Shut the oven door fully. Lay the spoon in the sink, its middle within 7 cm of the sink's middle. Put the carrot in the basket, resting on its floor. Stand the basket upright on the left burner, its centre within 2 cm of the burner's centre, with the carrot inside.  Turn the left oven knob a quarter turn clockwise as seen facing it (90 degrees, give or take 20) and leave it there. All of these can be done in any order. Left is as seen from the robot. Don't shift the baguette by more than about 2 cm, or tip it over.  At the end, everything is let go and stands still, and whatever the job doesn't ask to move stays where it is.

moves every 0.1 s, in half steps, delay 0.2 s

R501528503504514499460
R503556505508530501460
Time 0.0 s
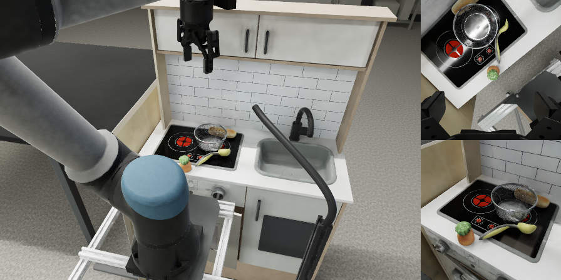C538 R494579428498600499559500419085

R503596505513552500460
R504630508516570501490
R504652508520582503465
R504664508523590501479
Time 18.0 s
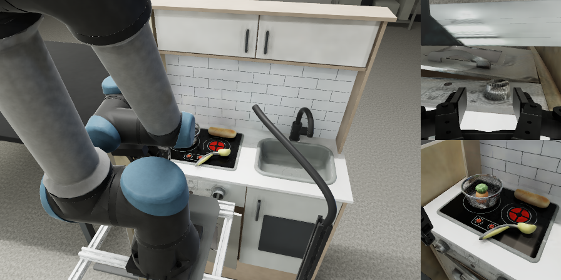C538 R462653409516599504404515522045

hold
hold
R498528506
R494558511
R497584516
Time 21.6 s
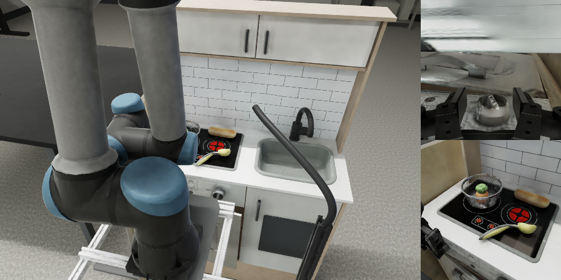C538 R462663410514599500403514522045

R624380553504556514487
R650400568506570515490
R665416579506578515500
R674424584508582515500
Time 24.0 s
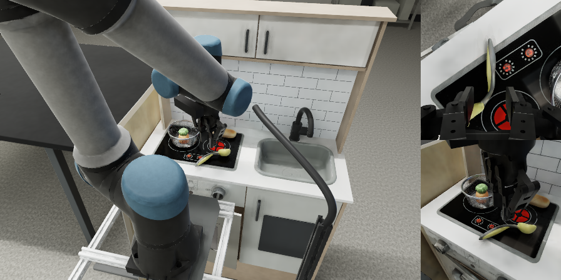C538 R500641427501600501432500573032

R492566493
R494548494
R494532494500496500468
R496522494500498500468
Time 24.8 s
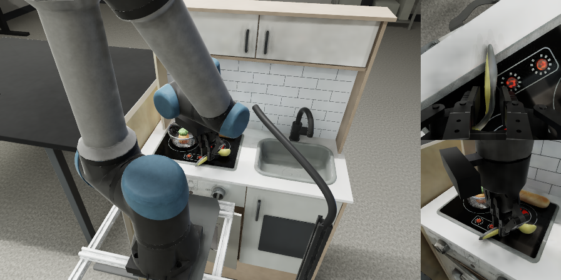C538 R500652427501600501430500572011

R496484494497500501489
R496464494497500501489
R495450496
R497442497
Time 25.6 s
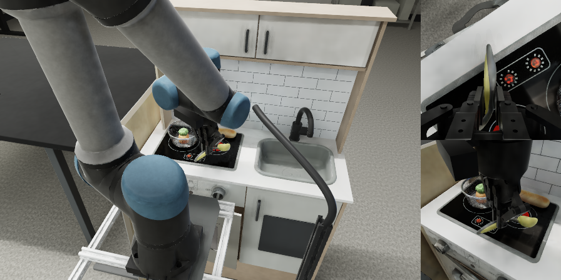C538 R499645426500600500430500572011

R500496500
hold
hold
hold
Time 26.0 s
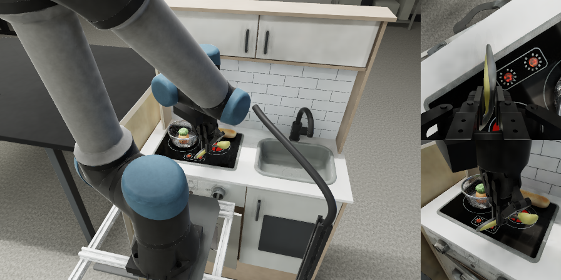C538 R499644426500600500430500572011

hold
R534504499500496500490
R570506498500492500490
R620508496500488500490
R656510494500484500490
R684512493500482500490
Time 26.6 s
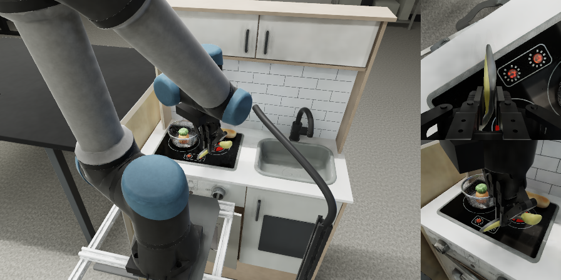C538 R504644426500600500429500570011

R697512491500480500490
R706512490500480500490
R708514490500478500490
R709518488500480500490
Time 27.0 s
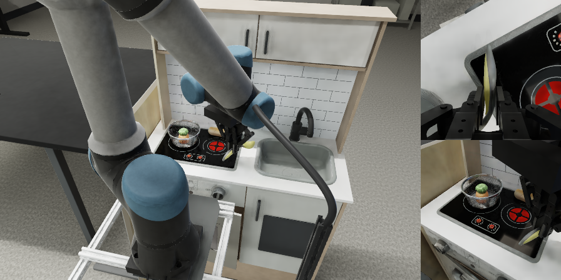C538 R525645426500600500423500564011

R708522490499480502490
R677546490499484502490
R644570494499486502490
R597596495500490500490
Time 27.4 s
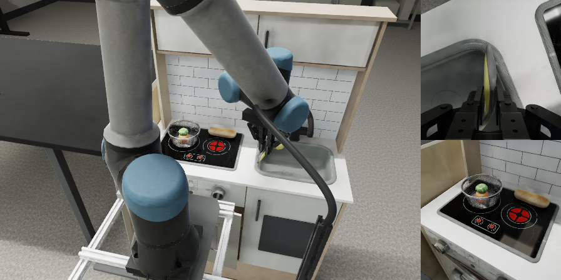C538 R550647426500600500418501557011

R560614497
R534616499
R518612498
R509586499
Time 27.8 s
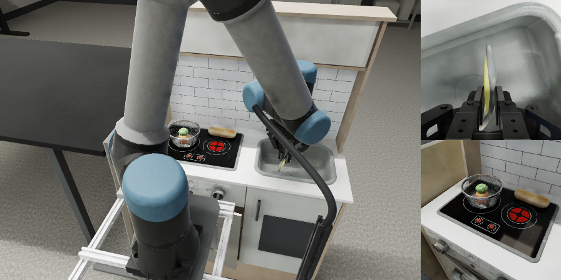C538 R561658425501600500416501554011

R503562497
R499538496
R497524495
R497516495499502502519
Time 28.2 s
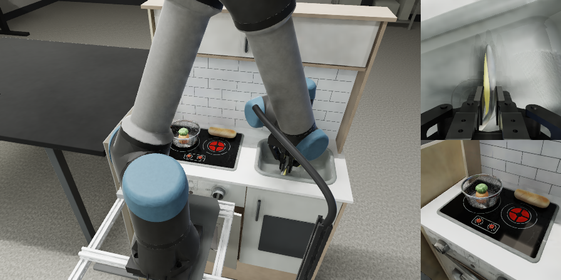C538 R563667426501600500415501553011

R496512494499502502519
R496510494499502502519
R497506495499502502519
R497504495499500502513
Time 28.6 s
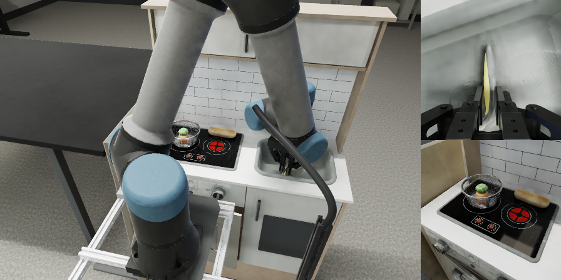C538 R563669426501600500416501554017

hold
hold
hold
hold
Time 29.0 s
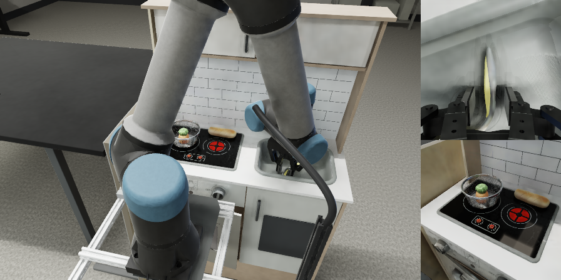C538 R562669425500600500416500554030

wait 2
R500464500
R500432500
R502386494
R504350489501500503500
R512356445499492521470
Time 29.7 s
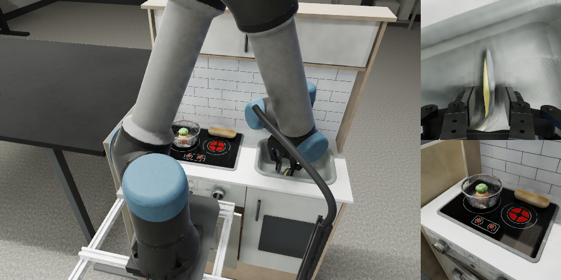C538 R562665425499600499416500554030

R522372404499486540470
R530412360498478561470
R537446329498472575490
R541474309498470586481
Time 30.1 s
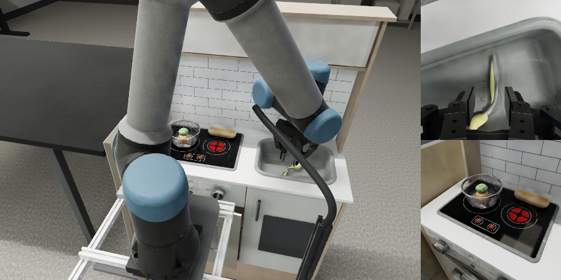C538 R563650417489599498414491550019

R543490299497468590500
R517530314498468580500
R490564330498470567500
R453604370500474542500
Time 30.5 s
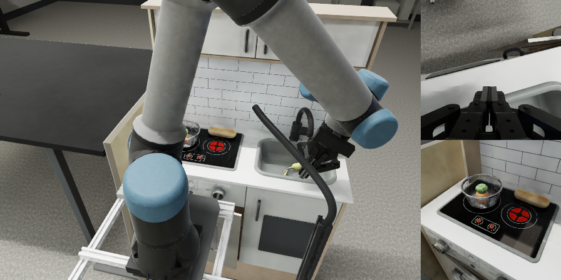C538 R568647394455589493417462540001

R425636403503478522499
R405656432504482508499
R391668448505484497499
R384672456504486493499
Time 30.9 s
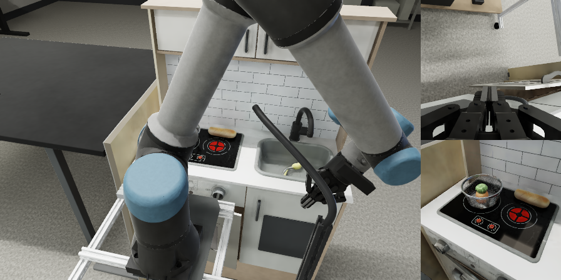C538 R562660379442580488421447531001

R380674461504486489499
R379674465506488489499
R379674470506488489499
R386674489512494496499
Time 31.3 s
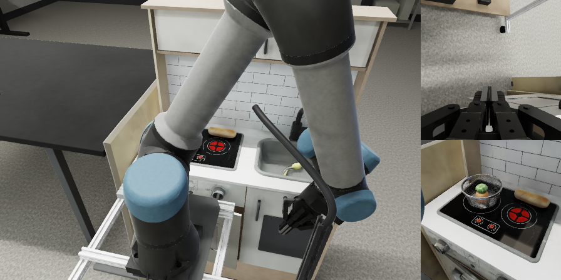C538 R548681374445582486418449525001

R390674507518500502499
R403670537529510514499
R412668561537518523499
R422664581543524529499
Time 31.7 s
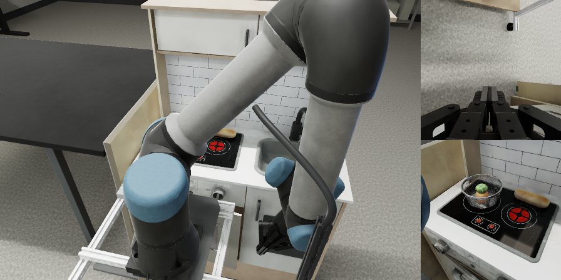C538 R535703373446584490417449520001

R429662592546528532499
R441642588542526531499
R450624578537524527499
R466586556527516520499
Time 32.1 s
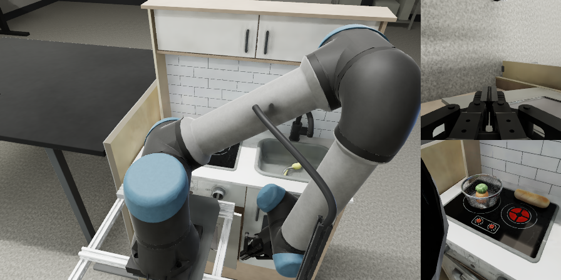C538 R525722383436576510426435518001

R480556535517510512499
R489532520510506508499
R497516509505504504499
R499510504
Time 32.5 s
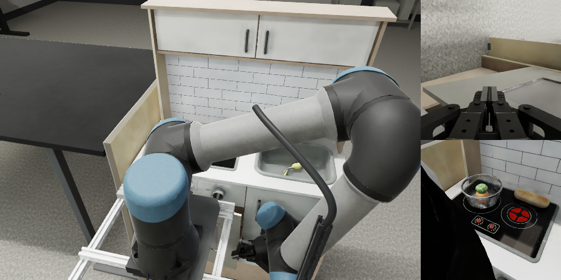C538 R521732389431569522433428515001

R502506501
R502504501
hold
hold
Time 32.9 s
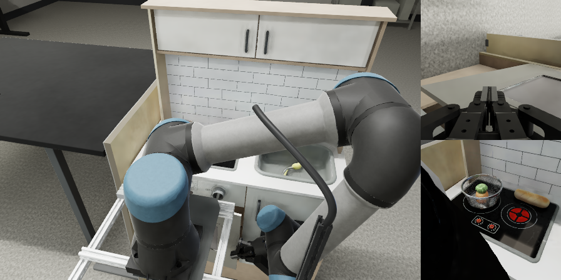C538 R521733390431568524433427515001

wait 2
R504498518505506497499
R508498539510512497499
R511500554516516495499
R510500563518520496499
R508500558518518496499
